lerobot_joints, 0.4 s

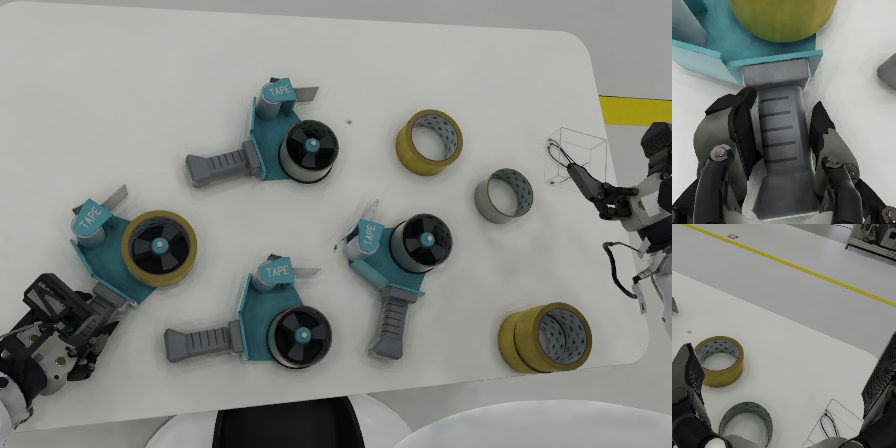R joints -102 -12 62 -107 -37 11 -36, 423 -318 250, 92 39 -5, 40 -90 19, 119. L joints 112 -31 -63 -89 62 -13 19, 248 311 24, 59 -53 -61, -67 -74 0, 36. Camera 161 205 848, 24 -25 -94, -6 -97 24
{"right_j1.pos": -101.7, "right_j2.pos": -12.4, "right_j3.pos": 61.9, "right_j4.pos": -106.5, "right_j5.pos": -37.1, "right_j6.pos": 11.5, "right_j7.pos": -35.8, "right_grip.pos": 99, "left_j1.pos": 112.0, "left_j2.pos": -30.5, "left_j3.pos": -62.6, "left_j4.pos": -89.2, "left_j5.pos": 62.3, "left_j6.pos": -13.1, "left_j7.pos": 18.7, "left_grip.pos": 30}

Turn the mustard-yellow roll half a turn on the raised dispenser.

{"right_j1.pos": -100.2, "right_j2.pos": -15.8, "right_j3.pos": 60.7, "right_j4.pos": -108.2, "right_j5.pos": -40.4, "right_j6.pos": 13.6, "right_j7.pos": -32.6, "right_grip.pos": 100, "left_j1.pos": 113.9, "left_j2.pos": -28.7, "left_j3.pos": -63.5, "left_j4.pos": -91.6, "left_j5.pos": 61.2, "left_j6.pos": -12.0, "left_j7.pos": 18.0, "left_grip.pos": 0}
